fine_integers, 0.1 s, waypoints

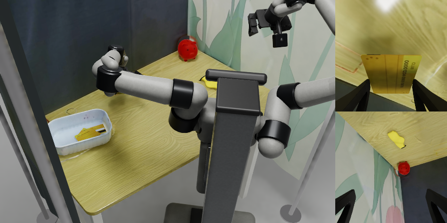R 309 -92 440, 47 17 -87, -34 94 1, 89. L 352 482 89, -2 17 -98, -100 0 2, 53. Base. Camera -797 80 1031, 73 11 -67, 15 -99 0
30905,-9203,43980,-4477,25888,1309,8898,35215,48217,8903,-21362,21404,2022,5325,0,0,0

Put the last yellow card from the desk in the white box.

30836,-9178,43929,-4450,25916,1372,8898,33875,48874,9146,-21019,21751,1886,4002,-22,-3,6
